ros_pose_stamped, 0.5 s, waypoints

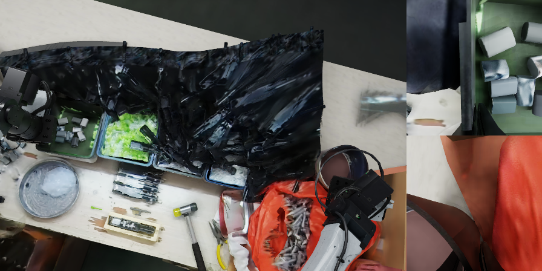R 506 -588 91, 37 -40 -84, -93 -6 -37, 14. L 492 197 53, 7 -8 -99, 13 -99 9, 3. Camera 348 -131 890, 27 -8 -96, 19 -97 13
right_pose: {position: {x: 0.5059, y: -0.5883, z: 0.0909}, orientation: {x: 0.671, y: -0.686, z: 0.282, w: 0.010}}
right_gripper: {position: 0.0143}
left_pose: {position: {x: 0.4921, y: 0.1968, z: 0.0527}, orientation: {x: 0.996, y: 0.067, z: 0.031, w: 0.044}}
left_gripper: {position: 0.0030}

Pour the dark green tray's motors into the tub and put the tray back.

right_pose: {position: {x: 0.4969, y: -0.5965, z: 0.1642}, orientation: {x: 0.657, y: -0.677, z: 0.332, w: -0.008}}
right_gripper: {position: 0.0081}
left_pose: {position: {x: 0.4765, y: 0.1951, z: 0.0684}, orientation: {x: 0.997, y: 0.058, z: 0.021, w: 0.049}}
left_gripper: {position: 0.0000}
